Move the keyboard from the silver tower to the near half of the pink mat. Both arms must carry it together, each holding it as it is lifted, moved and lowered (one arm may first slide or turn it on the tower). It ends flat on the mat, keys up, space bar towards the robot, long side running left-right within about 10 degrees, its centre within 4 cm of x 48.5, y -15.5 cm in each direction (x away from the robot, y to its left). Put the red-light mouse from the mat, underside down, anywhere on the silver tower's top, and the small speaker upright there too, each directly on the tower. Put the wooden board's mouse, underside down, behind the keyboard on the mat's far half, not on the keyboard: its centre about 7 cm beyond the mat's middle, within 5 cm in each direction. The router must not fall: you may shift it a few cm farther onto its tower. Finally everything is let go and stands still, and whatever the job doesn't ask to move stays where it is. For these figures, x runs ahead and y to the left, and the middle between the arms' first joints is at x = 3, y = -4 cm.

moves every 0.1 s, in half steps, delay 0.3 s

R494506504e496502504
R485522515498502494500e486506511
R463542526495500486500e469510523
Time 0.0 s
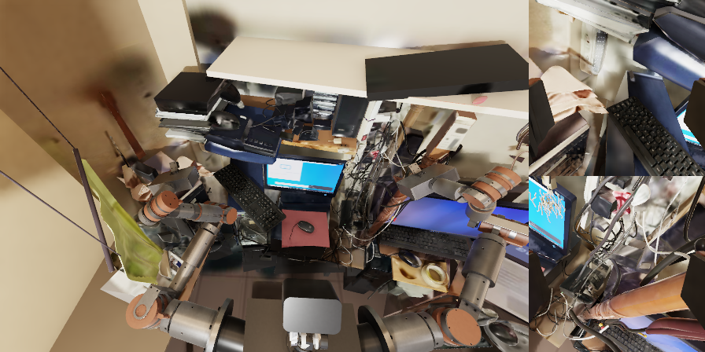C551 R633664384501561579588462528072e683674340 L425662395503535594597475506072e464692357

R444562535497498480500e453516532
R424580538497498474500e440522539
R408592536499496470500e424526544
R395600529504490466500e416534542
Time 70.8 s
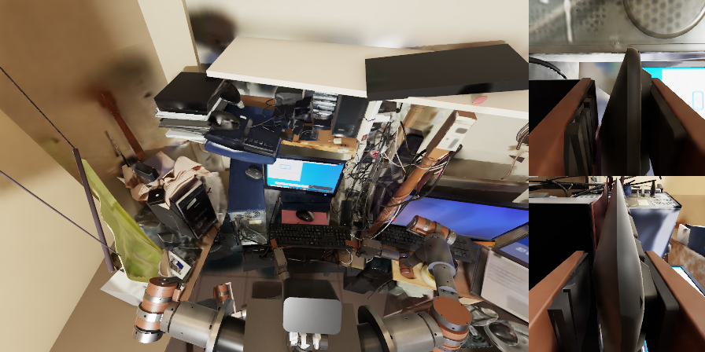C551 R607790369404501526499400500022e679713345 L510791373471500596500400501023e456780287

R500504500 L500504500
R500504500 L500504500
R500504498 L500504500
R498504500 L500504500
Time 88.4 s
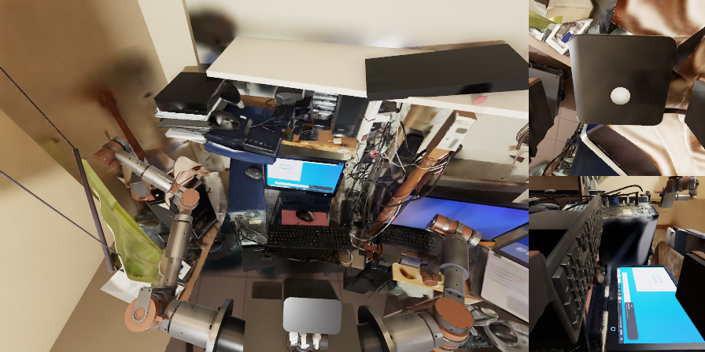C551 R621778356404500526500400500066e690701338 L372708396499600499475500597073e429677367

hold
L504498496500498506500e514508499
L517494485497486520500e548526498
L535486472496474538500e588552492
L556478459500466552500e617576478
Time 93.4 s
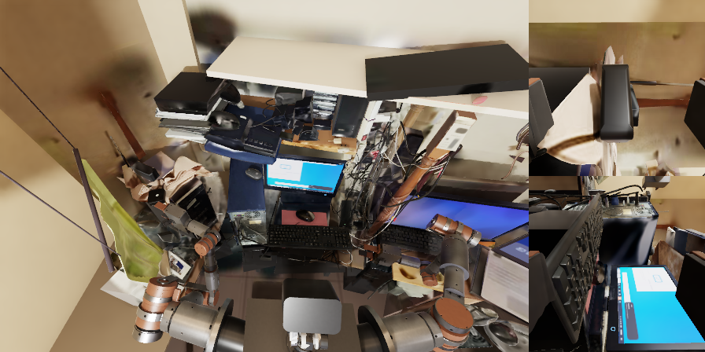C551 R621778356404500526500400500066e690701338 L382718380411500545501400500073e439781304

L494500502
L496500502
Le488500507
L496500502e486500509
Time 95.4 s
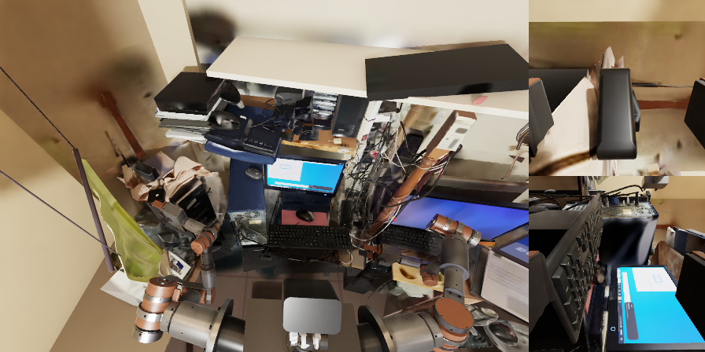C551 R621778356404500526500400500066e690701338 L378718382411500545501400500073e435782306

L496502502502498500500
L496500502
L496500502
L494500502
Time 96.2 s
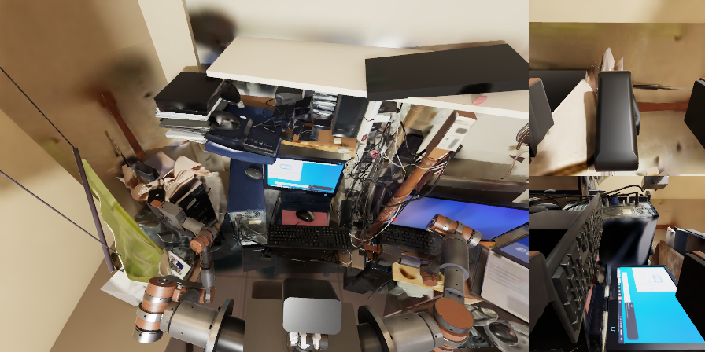C551 R621778356404500526500400500066e690701338 L377718383410499545501400499073e434782307

L494500502
L496502502
L496502502
L494500502
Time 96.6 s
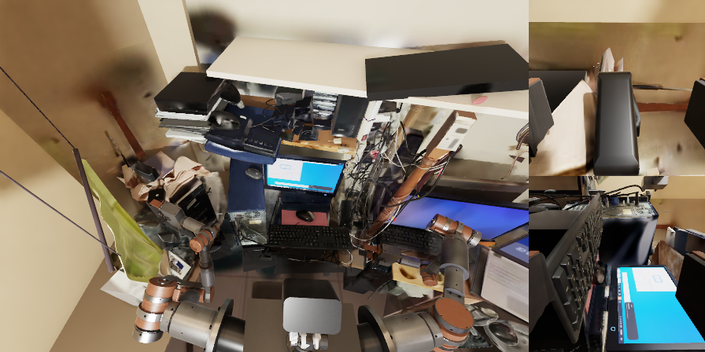C551 R621778356404500526500400500066e690701338 L376718384410499545501400499073e434782307

L494500502
L496500502
hold
hold
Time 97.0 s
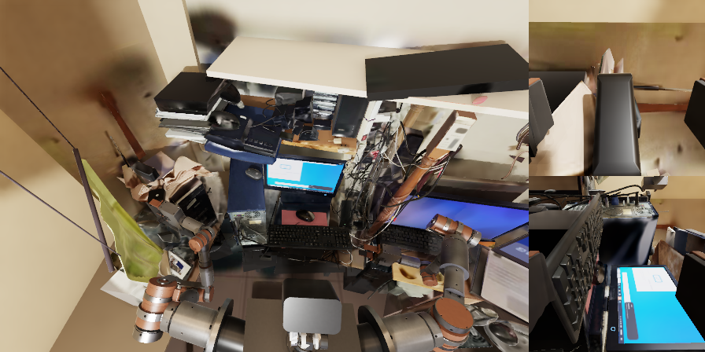C551 R621778356404500526500400500066e690701338 L375718384410499545501400499073e433782307

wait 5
L500500500500500500495
L500500500500500500495
L500500500500500500490
L500500500500500500490
L500500500500500500490
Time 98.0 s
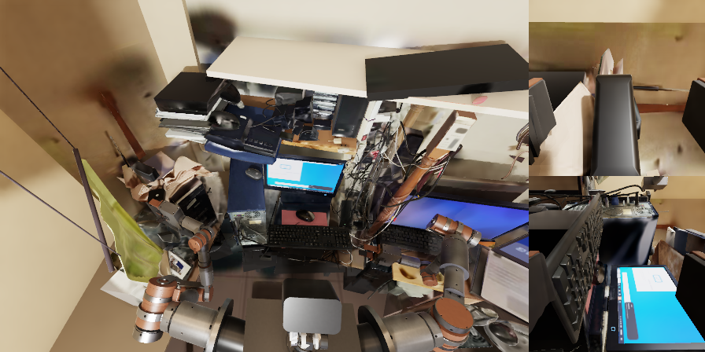C551 R621778356404500526500400500066e690701338 L375718384410499544501400499069e432781307

L500500500500500500490
L500500500500500500492
L498500500500500500495
hold
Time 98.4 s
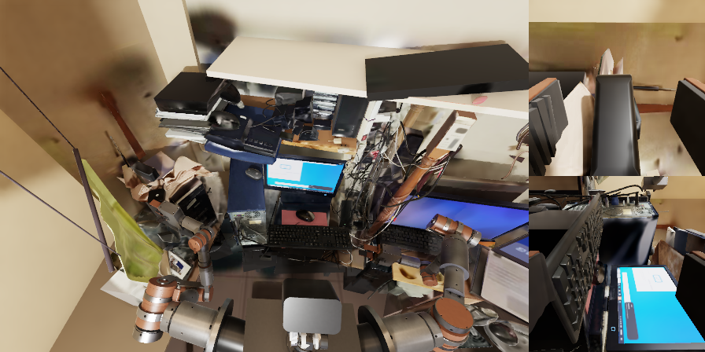C551 R621778356404500526500400500066e690701338 L375718384410499544501400499055e432781308

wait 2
L498500502
L496500502
L496500502
L496500502
L496500502
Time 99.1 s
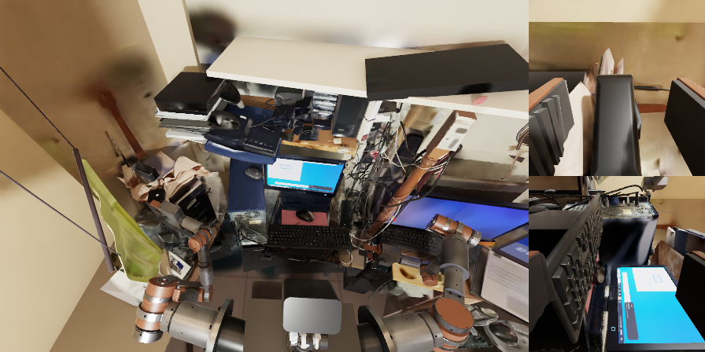C551 R621778356404500526500400500066e690701338 L374718385410499545501400499050e432781308

L496500504
L496500504
L496500502
L496500502
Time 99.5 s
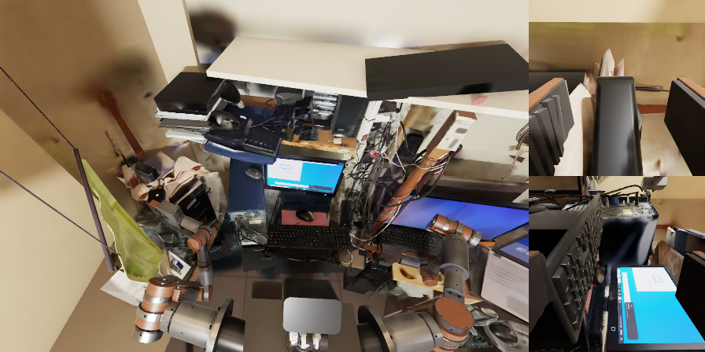C551 R621778356404500526500400500066e690701338 L373718385410499544501400499050e432781308

L494500502
L494500502
L496500502
L496500502
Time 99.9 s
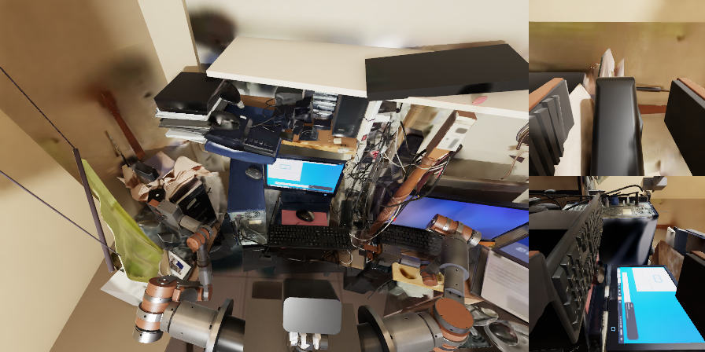C551 R621778356404500526500400500066e690701338 L373718386410499545501400499050e431781308

L496500502
L496500504
L496500504
L496500502
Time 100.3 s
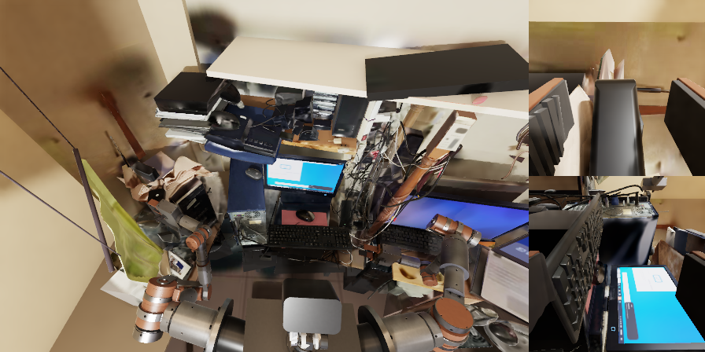C551 R621778356404500526500400500066e690701338 L372718386410499544501400499050e430781309

L496500502
L496500502
L496500502
L496500502
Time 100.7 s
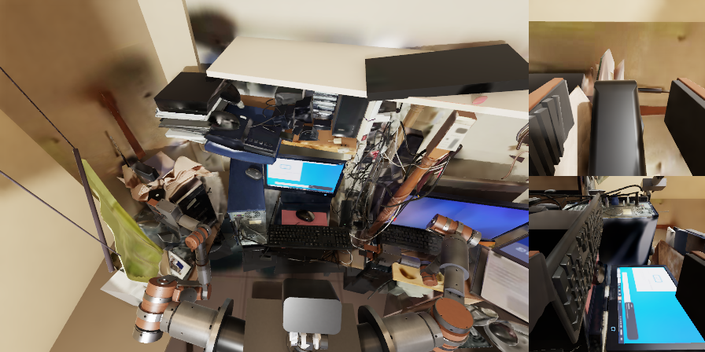C551 R621778356404500526500400500066e690701338 L371718387410499544501400499050e430781309

L494500502
L494500504
L496500504
L496500502
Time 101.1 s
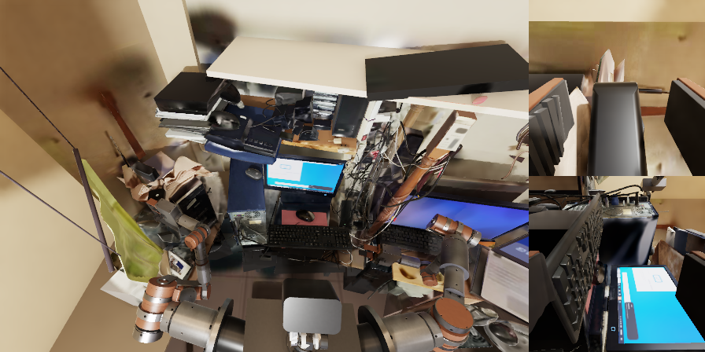C551 R621778356404500526500400500066e690701338 L370718387410499545501400499050e429781309

L496500502
L496500502498502498500
L496500502
L496500502
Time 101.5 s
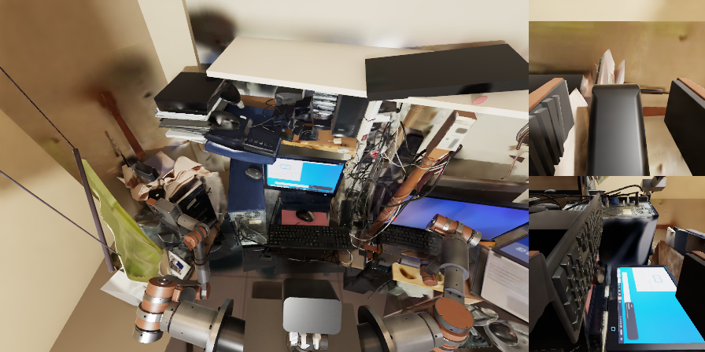C551 R621778356404500526500400500066e690701338 L369718388410499544501400499050e429781310

L496500502
L496500502
L496500502
L494500502
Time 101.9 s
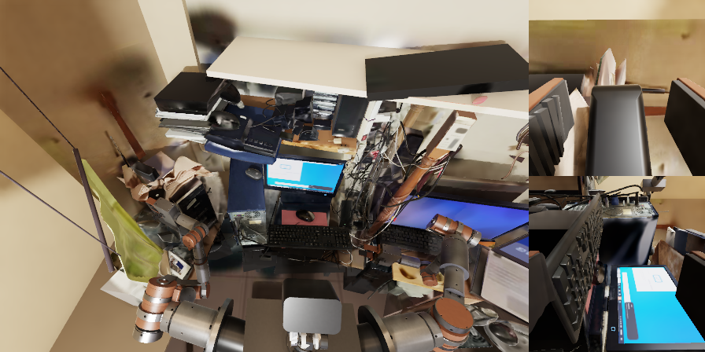C551 R621778356404500526500400500066e690701338 L369718388411500545500400501050e428781310

L494500504
L496500504
L496500502
L496500502
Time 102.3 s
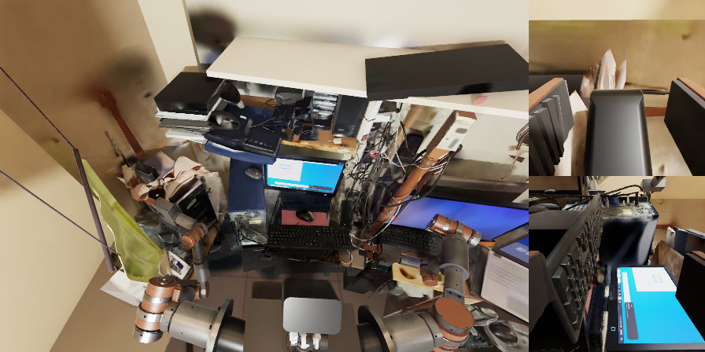C551 R621778356404500526500400500066e690701338 L368718388411500545500400500050e428781311

L496500502
L496500502
L496500502
L494500504
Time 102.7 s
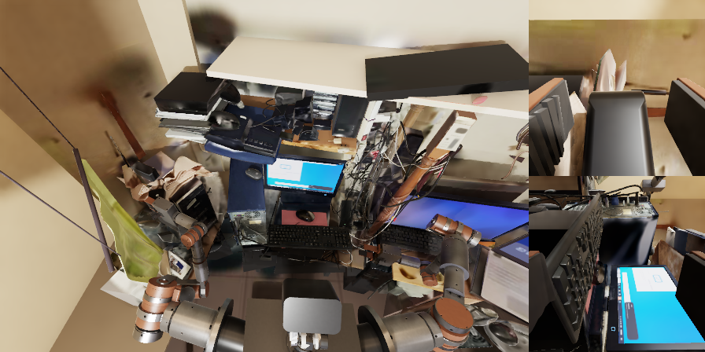C551 R621778356404500526500400500066e690701338 L367718389411500545500400501050e427781311

L496500502
hold
hold
hold
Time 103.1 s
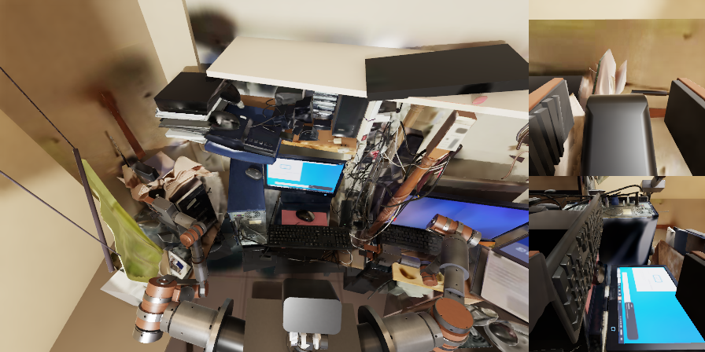C551 R621778356404500526500400500066e690701338 L366718390411500545500400501050e427781311

hold
L500500502500500500494
L500500502500500500494
L500500500500500500488
L500500500500500500488
L500500500500500500488
L500500500500500500488
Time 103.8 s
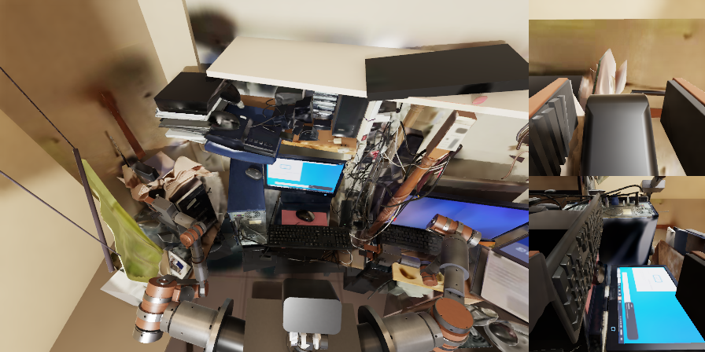C551 R621778356404500526500400500066e690701338 L366718390411500545500400501039e427781311

L500500500500500500488
L500500500500500500488
L500500500500500500494
L500500500500500500494
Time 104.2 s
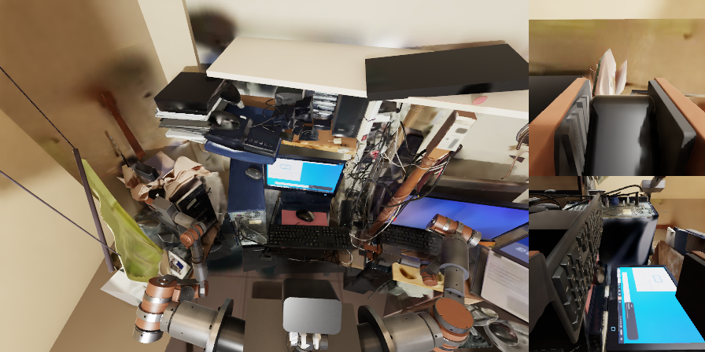C551 R621778356404500526500400500066e690701338 L366718390411500545500400501027e427781311

L500500500500500500494
L500500500500500500504
hold
hold
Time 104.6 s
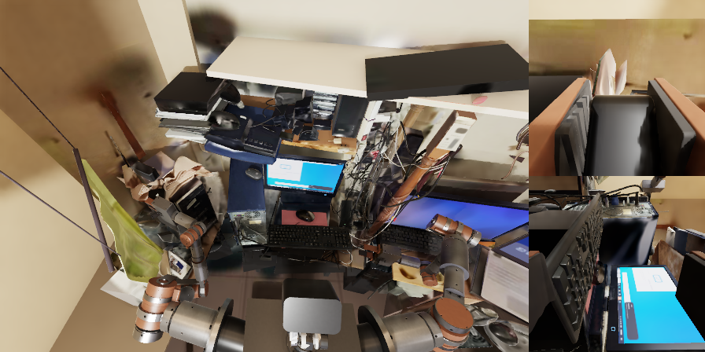C551 R621778356404500526500400500066e690701338 L366718390411500545500400501027e427780312

L534474490500498500500
L567450481500496502500
L554462489
L526484499
L516492497
L516492497502498500500
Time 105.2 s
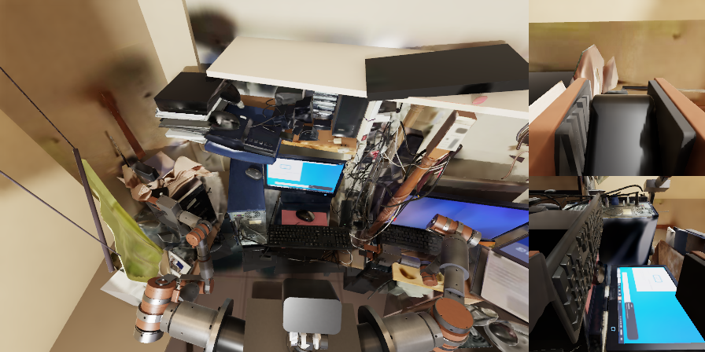C551 R621778356404500526500400500066e690701338 L375712388410499544501400500027e434778315

L514492499
L512494499
L510494498
L510496500
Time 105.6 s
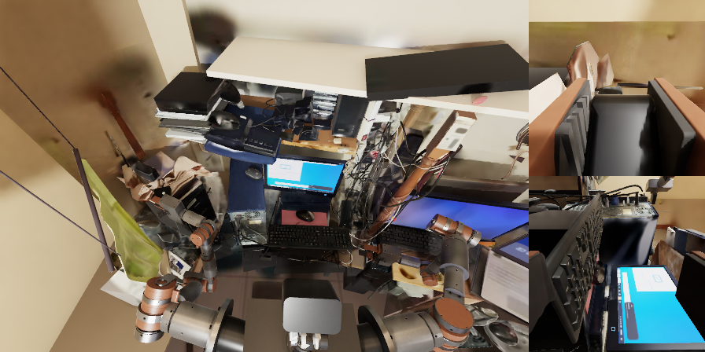C551 R621778356404500526500400500066e690701338 L377710387410499543501400500027e437777316

L508496500
L508496498
L508496498
L506496500
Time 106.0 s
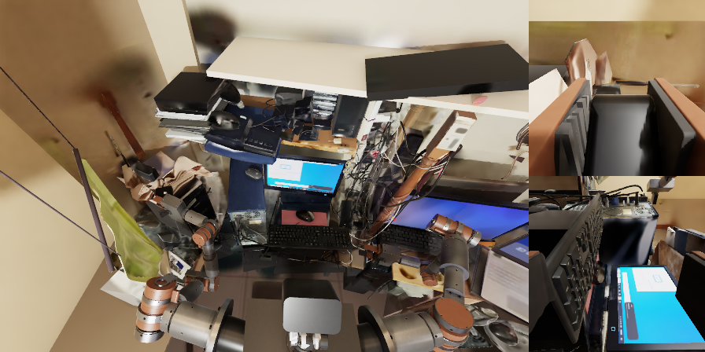C551 R621778356404500526500400500066e690701338 L380709386410499543501400500027e438776317

L506496500
L506498500
L504498500
L504498500
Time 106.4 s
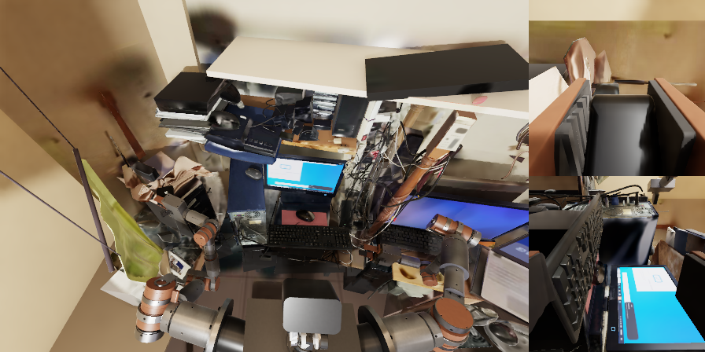C551 R621778356404500526500400500066e690701338 L381708386410499543501400500027e440776317

L504498500
L504498500500498500500
L506498500
L506498500
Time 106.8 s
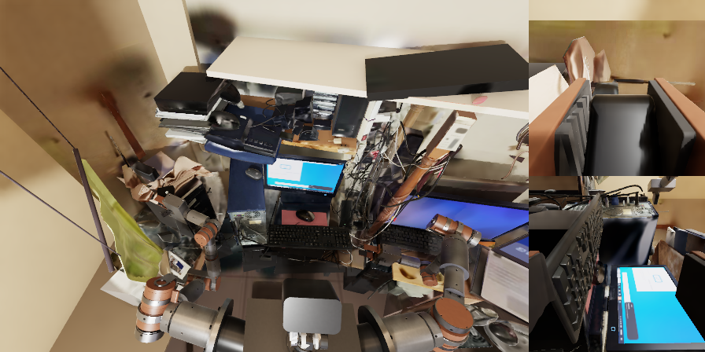C551 R621778356404500526500400500066e690701338 L382708386410499543501400500027e440776317

L504496500
L504498498
L504498498
L504498500
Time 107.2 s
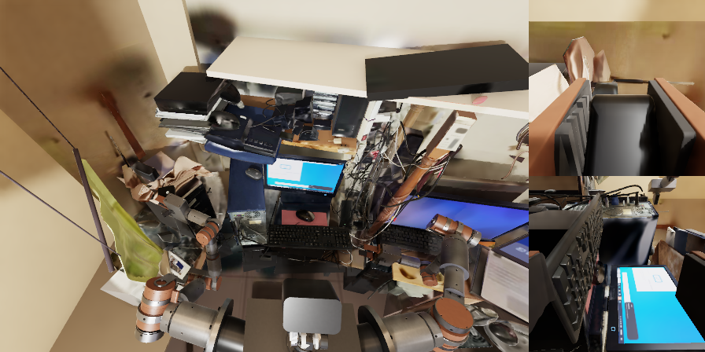C551 R621778356404500526500400500066e690701338 L383707386409499542501400500027e441775318

hold
hold
Le490500506
Le490500506
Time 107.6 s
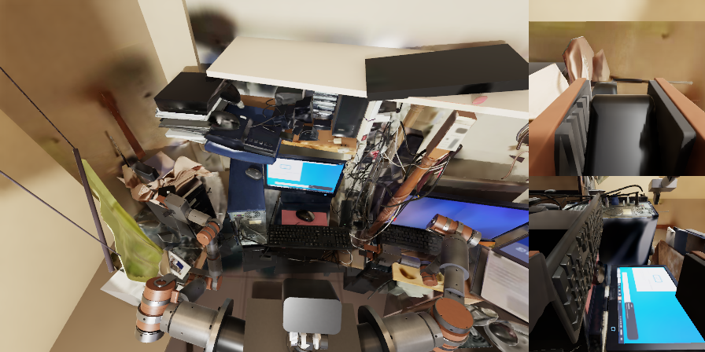C551 R621778356404500526500400500066e690701338 L384707385409499542501400500027e442775318

hold
hold
hold
hold
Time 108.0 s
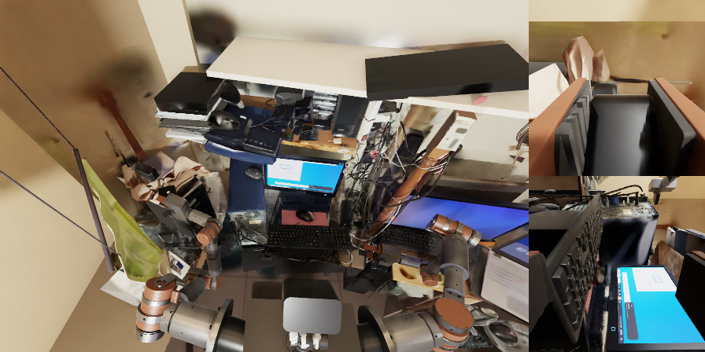C551 R621778356404500526500400500066e690701338 L384707385409499542501400500027e441775318

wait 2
L502496500498498504500e500502498
L512488499495496516500e497506488
L526480499491496530500e493516474
L544472502488496543500e490522460
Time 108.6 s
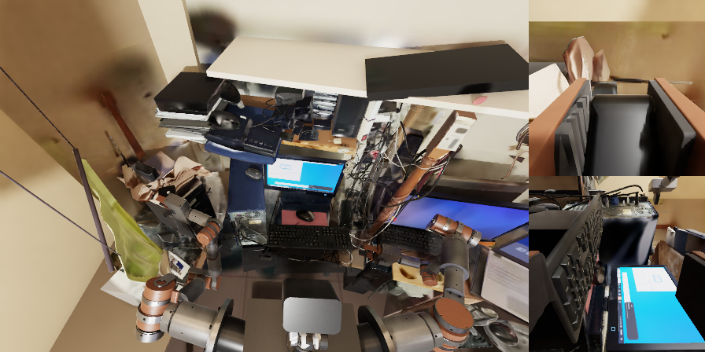C551 R621778356404500526500400500066e690701338 L384707385409499542501400500027e441775318

L568466505487496555500e490524450
L597464509483500565500e487528441
L629470514481504573500e483528435
L657484515482508577500e483526431
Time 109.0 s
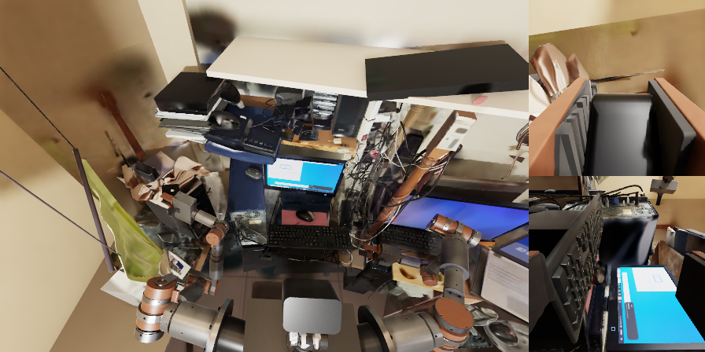C551 R621778356404500526500400500066e690701338 L392701385411476539528404507027e439778312

L681504514482510579500e483522429
L693526509482514577500e483518433
L694544503483516573500e483516437
L680558494485516563500e485510445
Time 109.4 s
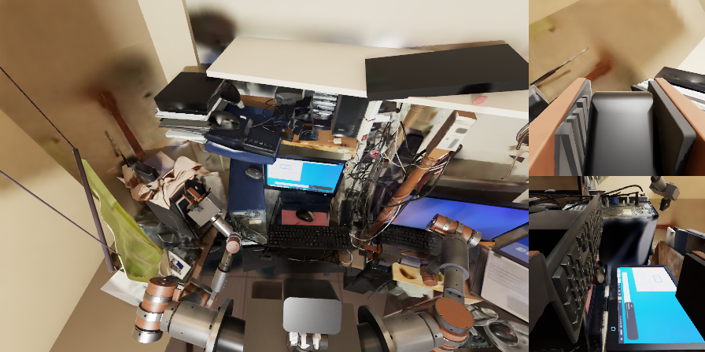C551 R621778356404500526500400500066e690701338 L428695389444434549581443516027e436784297

L652562487486514553500e488508453
L613554485492512538500e490504464
L566534489495508520500e495502480
L522514497498502508500e498500492
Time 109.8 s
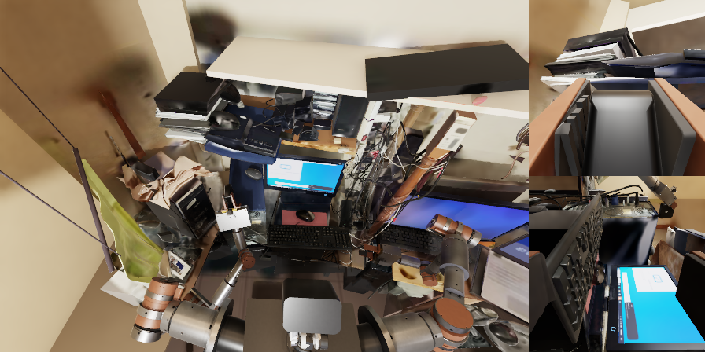C551 R621778356404500526500400500066e690701338 L467706388488422562599491509027e433787286

hold
hold
hold
hold
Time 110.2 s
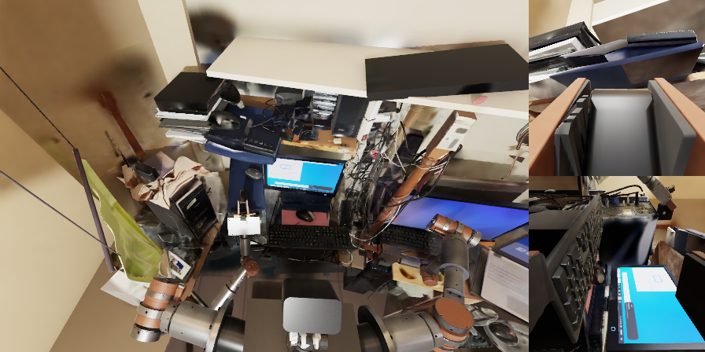C551 R621778356404500526500400500066e690701338 L476710387497423563600501505027e432787282

hold
L500502502
L500504504
L500504502
L500504502
L500504504502502500500
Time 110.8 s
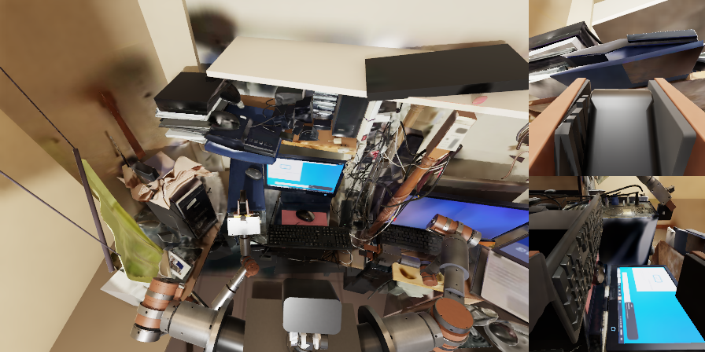C551 R621778356404500526500400500066e690701338 L476711387497423564600501506027e432787282

L500504504
L500504504
hold
L498502502
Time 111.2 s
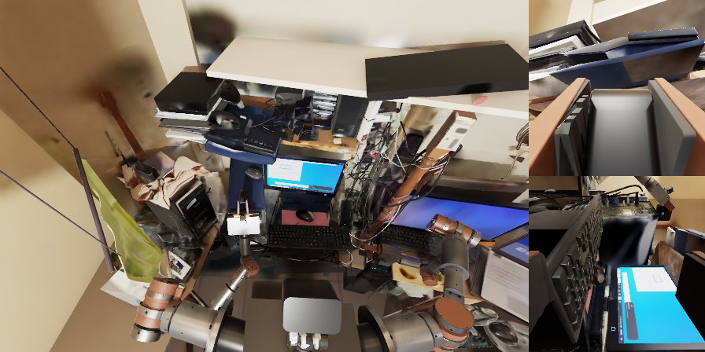C551 R621778356404500526500400500066e690701338 L475712388497423563600501505027e431787283

L498504504502500500500
L500504504e493500514
L500504502
L500504502
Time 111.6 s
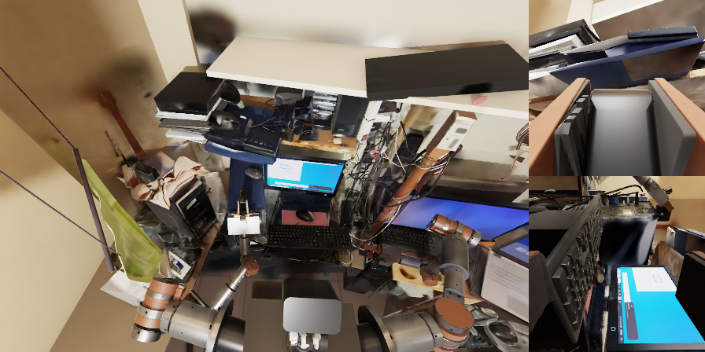C551 R621778356404500526500400500066e690701338 L475713388497422563600500505027e430788284

L500504502
L500504502
L500504502
L500504500
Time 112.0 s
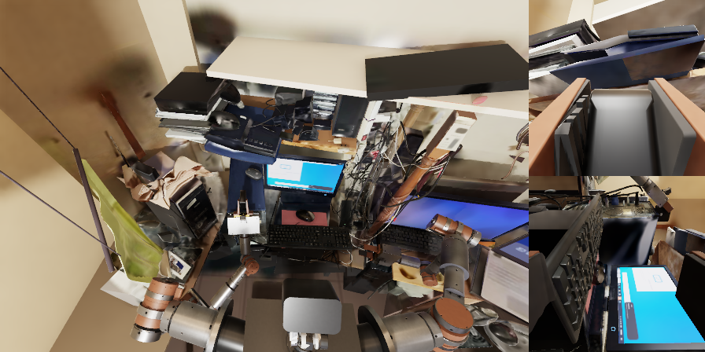C551 R621778356404500526500400500066e690701338 L475713389497422562600500505027e429788285

L500504500
L500506500
L500506500
L500504502
